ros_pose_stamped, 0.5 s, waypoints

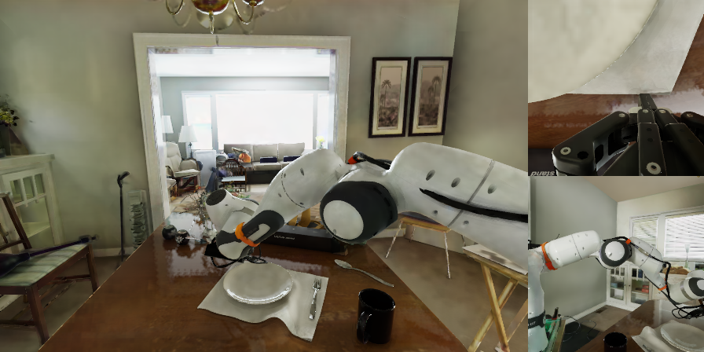R 815 -195 15, 16 -49 -86, 95 31 0, 0. Camera 197 445 514, 61 -77 -20, -78 -62 -1
pose: {position: {x: 0.8145, y: -0.1952, z: 0.0147}, orientation: {x: 0.566, y: 0.779, z: -0.158, w: 0.218}}
gripper: {position: 0.0004}

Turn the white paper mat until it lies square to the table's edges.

pose: {position: {x: 0.7995, y: -0.1560, z: -0.0042}, orientation: {x: 0.554, y: 0.796, z: -0.142, w: 0.199}}
